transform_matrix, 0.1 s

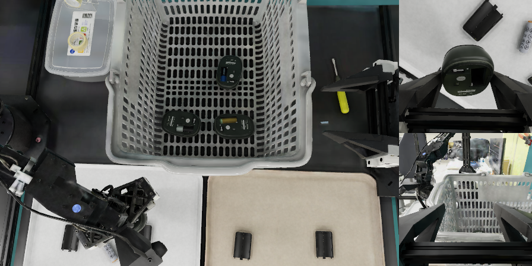R 2 -185 311, 0 99 11, 100 0 3, 61. L -158 147 87, -1 -5 -100, -66 75 -3, 56. Camera -163 -14 797, 24 4 -97, 5 -100 -3
right matrix: -0.028 1.000 -0.001 0.002 -0.109 -0.002 0.994 -0.185 0.994 0.028 0.109 0.311; gripper: 0.061
left matrix: -0.755 -0.655 -0.007 -0.158 -0.654 0.754 -0.052 0.147 0.039 -0.035 -0.999 0.087; gripper: 0.056

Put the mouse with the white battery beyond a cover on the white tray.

right matrix: -0.027 1.000 -0.001 0.002 -0.108 -0.002 0.994 -0.185 0.994 0.027 0.108 0.311
left matrix: -0.915 -0.395 0.087 -0.141 -0.395 0.918 0.018 0.133 -0.087 -0.018 -0.996 0.079; gripper: 0.016
